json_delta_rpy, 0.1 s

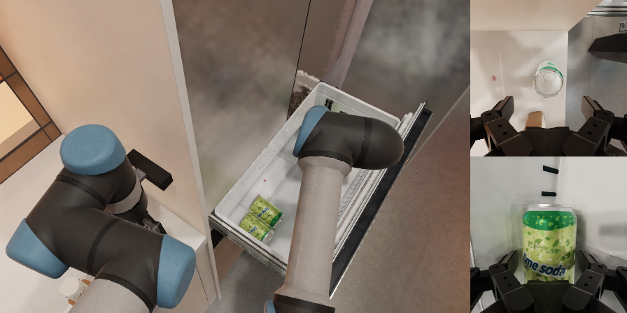R 753 -677 65, 43 -51 -74, -45 59 -67, 77. L 384 68 480, 0 0 -100, -85 -52 0, 85. Camera 70 -8 1152, 50 -21 -84, -39 -92 0

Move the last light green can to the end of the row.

{"right": {"rotation": {"roll": -0.1, "pitch": 0.4, "yaw": 0.2}, "grip": 0.75}}
